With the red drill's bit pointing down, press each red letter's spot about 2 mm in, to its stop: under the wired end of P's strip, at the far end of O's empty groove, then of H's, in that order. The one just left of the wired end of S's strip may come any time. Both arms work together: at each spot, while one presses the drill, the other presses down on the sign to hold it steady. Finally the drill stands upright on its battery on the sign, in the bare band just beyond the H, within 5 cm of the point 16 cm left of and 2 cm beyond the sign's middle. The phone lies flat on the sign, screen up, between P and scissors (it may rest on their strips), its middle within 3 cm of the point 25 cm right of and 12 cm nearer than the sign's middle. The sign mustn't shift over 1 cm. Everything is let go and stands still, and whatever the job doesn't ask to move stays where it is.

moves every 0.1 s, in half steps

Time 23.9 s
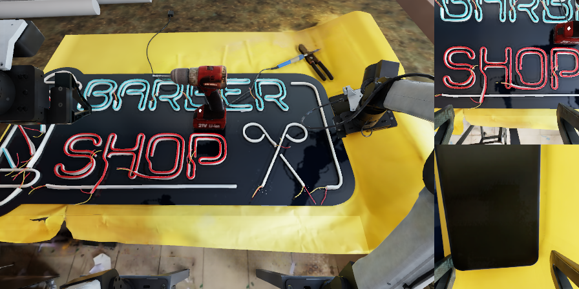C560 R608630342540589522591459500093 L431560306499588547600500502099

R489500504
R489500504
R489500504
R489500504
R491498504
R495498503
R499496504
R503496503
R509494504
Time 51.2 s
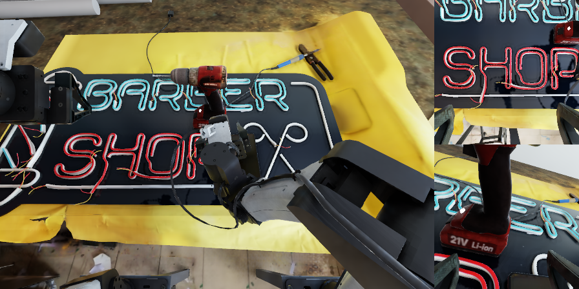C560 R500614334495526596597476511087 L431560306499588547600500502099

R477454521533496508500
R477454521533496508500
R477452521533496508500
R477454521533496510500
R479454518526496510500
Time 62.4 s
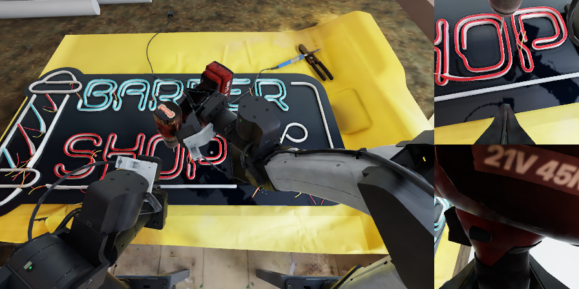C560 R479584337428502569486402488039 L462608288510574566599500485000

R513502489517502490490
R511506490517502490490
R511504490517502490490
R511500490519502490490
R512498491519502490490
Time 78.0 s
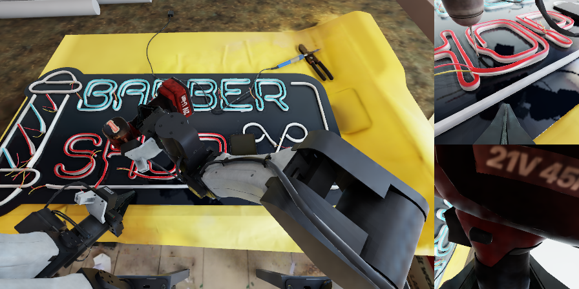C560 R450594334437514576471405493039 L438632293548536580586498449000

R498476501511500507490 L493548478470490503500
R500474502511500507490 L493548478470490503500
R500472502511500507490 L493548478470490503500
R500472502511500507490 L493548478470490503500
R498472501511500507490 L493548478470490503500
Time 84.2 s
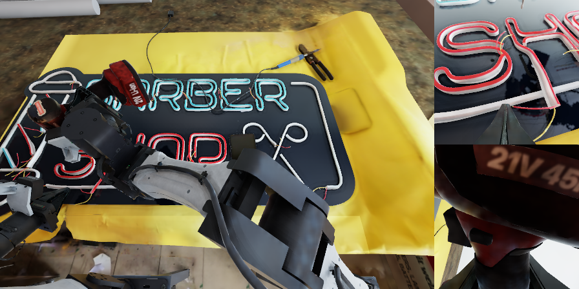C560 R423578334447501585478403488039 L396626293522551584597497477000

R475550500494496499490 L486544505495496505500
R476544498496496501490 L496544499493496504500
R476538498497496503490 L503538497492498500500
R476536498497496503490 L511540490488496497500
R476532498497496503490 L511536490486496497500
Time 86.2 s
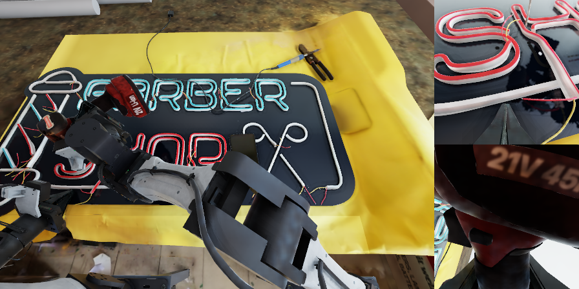C560 R419589333445509583473404492039 L394633294519551584598499478000

R502486500503500505490 L519562470467494490500
R500498498500500502490 L521562470467494490500
R500502498 L521562470467496490500
R500506498498500500490 L521562470467494490500
R502504500 L521562470467494490500
R502504500 L521562470467494490500
R502504500500500502490 L519562470467494492500
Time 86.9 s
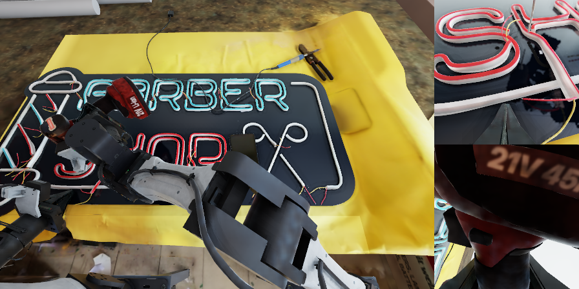C560 R420591333446511583470405494039 L394633294519551584598499478000

R500506500 L519562470467494490500
R500512500 L521562470467494490500
R498512500500500502490 L521562470467494490500
R498518501 L521562470467494490500
R498524501498500500490 L521562470467494490500
R500526502 L519562470467494492500
R498526501 L521562470467494492500
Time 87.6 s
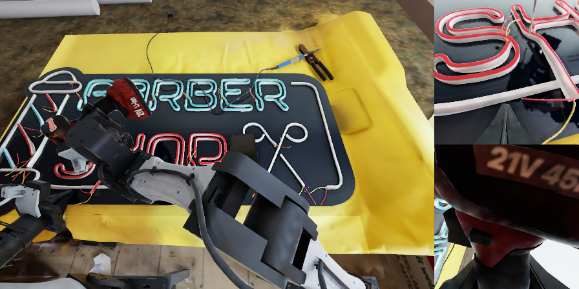C560 R420591333446512583469405494039 L394633294519551584598499478000

R498524501 L519562470467494490500
R498524501 L519562470467494490500
R498522501 L521562470467494490500
R498522501 L521562470467494492500
R498522501 L521562470467494490500
R498520501 L521562470467494490500
R498514501 L521562470467494490500
L521562470467494490500
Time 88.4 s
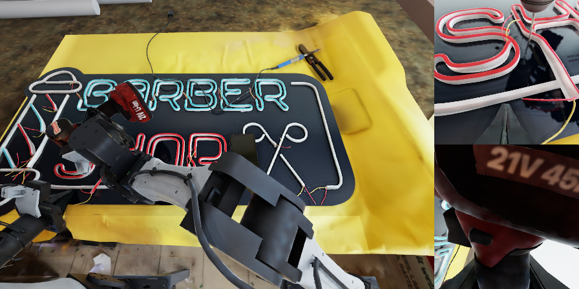C560 R420595333446514583469405496039 L394633294519551584598499478000

R500494500 L519562470467494492500
R500494500 L521562470467494492500
R505524497498500491490 L521562470467494490500
R508554494494500480490 L519562470467494490500
R510568494491500475490 L519562470467494490500
R518598492488498464490 L521562470467494490500
R526626488484498453490 L521562470467494490500
R528642486481498448490 L521562470467494490500
R529646482479498448490 L519562470467494492500
R529644482479498448490 L521562470467494492500
R528644484481498448490 L521562470467494492500
R530644485481498448490 L521562470467494490500
R530644485481498448490 L521562470467494490500
R528644484481498448490 L519562470467494492500
R528644484481498448490 L521562470467494490500
R528642484481498448490 L521562470467494490500
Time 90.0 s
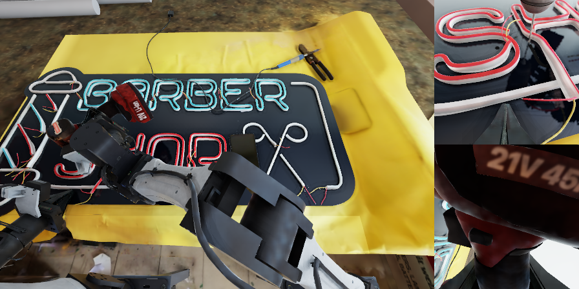C560 R420595333446514583469405496039 L394633294519551584598499478000

R530644485480498446490 L521562470467494490500
R528640484480498446490 L521562470467494492500
R526638486478498444490 L521562470467494490500
R524638485478498444490 L521562470467494490500
R524638485478498444490 L519562470467494492500
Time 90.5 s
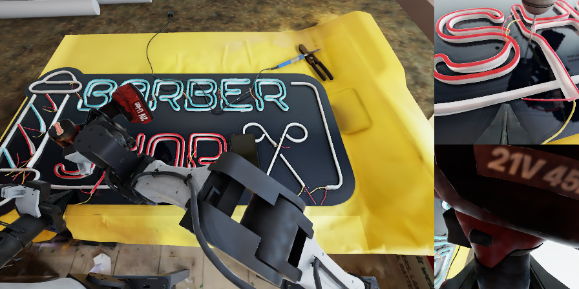C560 R421596333446512583471405495039 L394633294519551584598499478000

R524638485478498444490 L521562470467494490500
R524638485478498444490 L521562470467494490500
R524636485478498444490 L521562470467494490500
R524632487478498444490 L521562470467494490500
R514604491484498455490 L521562470467494490500
R507578496487498468490 L521562470467494492500
R500544498492498480490 L521562470467494492500
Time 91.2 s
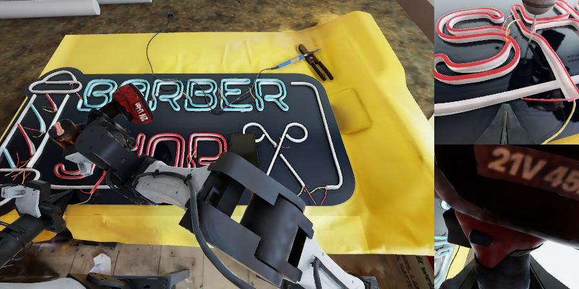C560 R421596333446512583471404495039 L394633294519551584598499478000

R496510501498500491490 L519562470467494490500
R493472503503500505490 L519562470467494490500
R491430504510500519490 L521562470467494490500
R495400503512500526490 L521562470467494492500
R500372502515500532490 L521562470467494492500
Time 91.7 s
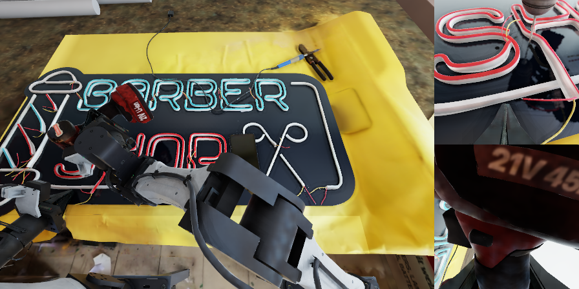C560 R420595332445511583470405493039 L394633294519551584598499478000

R504350501516500537490 L519562470467494490500
R504352501514500538490 L521562470467494490500
R504354501514502538490 L521562470467494490500
R504356501514502538490 L521562470467494492500
R506354501514502538490 L521562470467494492500
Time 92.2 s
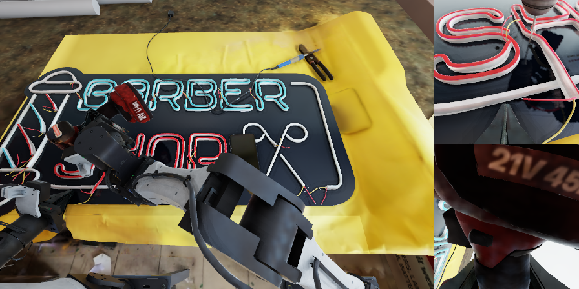C560 R420595332445510583470405491039 L394633294519551584598499478000

R505354503514502538490 L519562470467494490500
R505356503511502540490 L519562470467494490500
R509332498514502544490 L521562470467494492500
R509334498515502542490 L521562470467494492500
R509338498515502542490 L521562470467494490500
R508338500515502542490 L521562470467494490500
R508338500514502544490 L519562470467494490500
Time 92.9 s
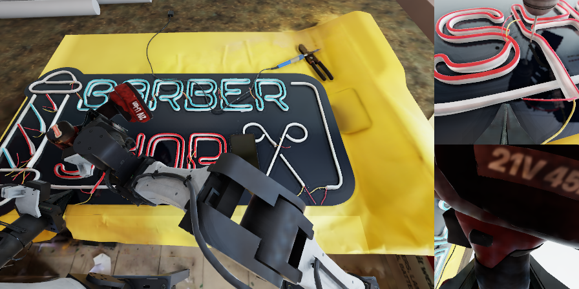C560 R420595332445511583469405491039 L394633294519551584598499478000

R508338500514502544490 L519562470467494492500
R508338500514502544490 L521562470467494492500
R508340500514502544490 L521562470467494490500
R506344499514500544490 L519562470467494490500
R506354499515500542490 L521562470467494490500
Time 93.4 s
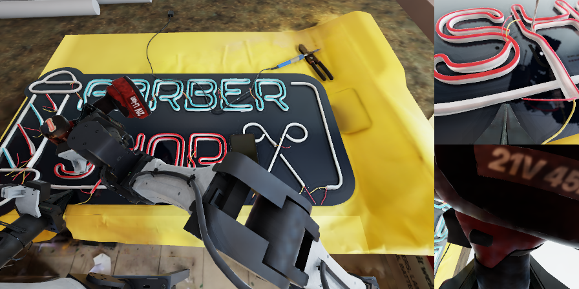C560 R420587332445507583473404491039 L394633294519551584598499478000

R484380496512504536490 L521562470467494492500
R462420495508508527490 L521562470467494492500
R445480497503512513490 L521562470467494490500
R432544492495510497490 L521562470467494490500
R426614491488504483490 L519562470467494490500
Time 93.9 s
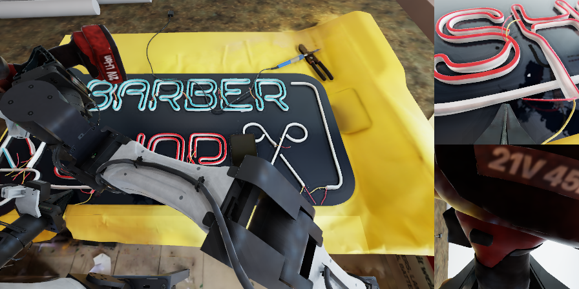C560 R420554333455486588496402482039 L394633294519551584598499478000

R431674498483498467490 L521562470467494492500
R439706506481494459490 L521562470467494492500
R448702512481494459490 L521562470467494490500
R453678509484492465490 L519562470467494490500
R461648507488492474490 L521562470467494490500
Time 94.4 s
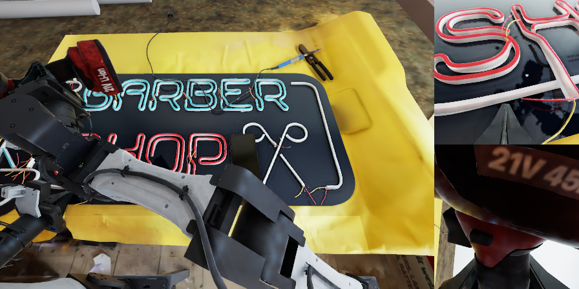C560 R415560331457492590490402486039 L394633294519551584598499478000

R462640505489490477490 L521562470467494492500
R462636503489490477490 L521562470467494492500
R467628502489492477490 L521562470467494490500
R473608502490494481490 L521562470467494490500
R479590501493496484490 L519562470467494492500
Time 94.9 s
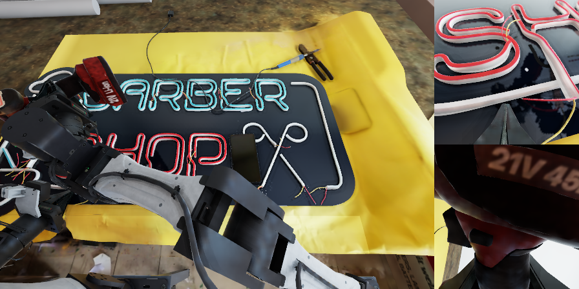C560 R412572332454499589482402489039 L394633294519551584598499478000

R483580502495496488490 L519562470467494492500
R485576503495498488490 L521562470467494490500
R487576503495498488490 L521562470467494490500
R487582503493498486490 L521562470467494492500
R486586505493498486490 L519562470467494492500
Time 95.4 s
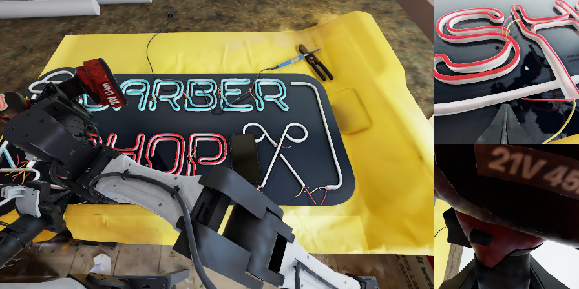C560 R411574332454500589480402490039 L394633294519551584598499478000

R485584503493498486490 L519562470467494490500
R485582503495498486490 L519562470467494492500
R487578503495498488490 L521562470467494490500
R489572504494498490490 L521562470467494492500
R489568504496498491490 L521562470467494490500
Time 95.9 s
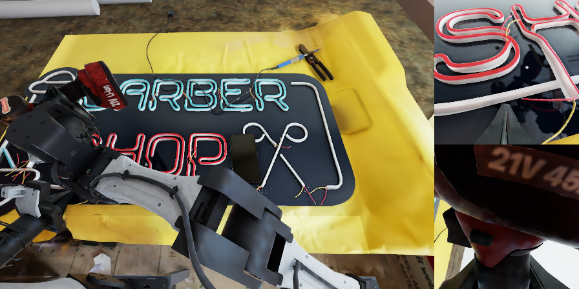C560 R411576332453502588479403491039 L394633294519551584598499478000

R489568504496500491490 L519562470467494492500
R491562502496500491490 L519562470467494492500
R493546503497500493490 L521562470467494492500
R500518502 L521562470467494490500
R502490500 L521562470467494490500
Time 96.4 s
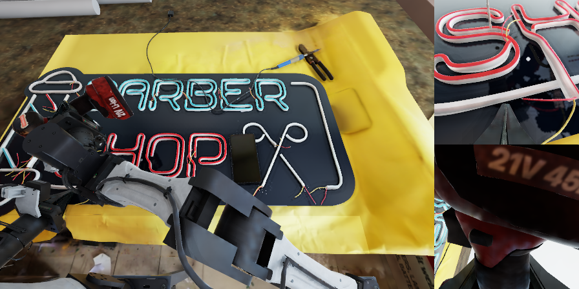C560 R409588332452509587471404494039 L394633294519551584598499478000

R504472499504502507490 L519562470467494492500
R506470499504502509490 L521562470467494492500
R506470501504502509490 L521562470467494490500
R504488501501502504490 L521562470467494490500
R500502498498500500490 L519562470467494492500
R500506498 L521562470467494492500
R502508499 L521562470467494492500
R502506500498500500490 L521562470467494490500
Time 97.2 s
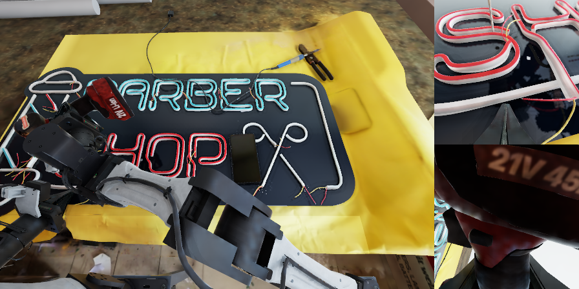C560 R409589332452510587470405495039 L394633294519551584598499478000

R502508500 L521562470467494490500
R500510500 L521562470467494492500
R498516500498500500490 L519562470467494492500
R498522500497500497490 L521562470467494490500
R498526500 L521562470467494490500
